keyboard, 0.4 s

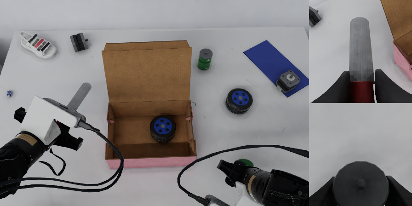R 186 631 163, 0 93 37, -87 -19 46, 39. L -210 549 283, 23 56 79, 89 20 -41, 21. Camera 706, -2 87 49, 100 2 0

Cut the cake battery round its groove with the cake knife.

R> a9 r11 s1 k6 e9 j7 x39 L> d28 r14 s33 k2 e12 j3 x21
